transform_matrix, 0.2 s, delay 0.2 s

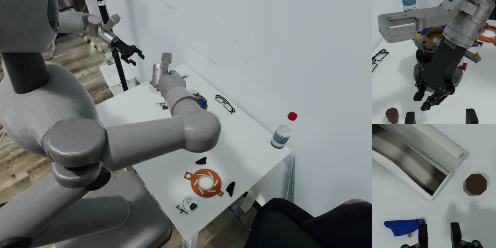R 469 135 105, 38 43 -82, 75 -66 0, 22. L 402 262 248, 28 -91 -31, -96 -29 0, 50. Camera 21 -565 878, 39 49 -78, 78 -63 0
right matrix: 0.540 0.751 0.381 0.469 0.616 -0.661 0.430 0.135 0.574 0.003 -0.819 0.105; gripper: 0.022
left matrix: 0.087 -0.956 0.280 0.402 -0.299 -0.294 -0.908 0.262 0.950 -0.005 -0.311 0.248; gripper: 0.050

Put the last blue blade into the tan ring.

right matrix: 0.542 0.751 0.377 0.457 0.618 -0.660 0.427 0.143 0.569 0.001 -0.822 0.074
left matrix: 0.086 -0.956 0.280 0.402 -0.299 -0.293 -0.908 0.262 0.951 -0.005 -0.311 0.248
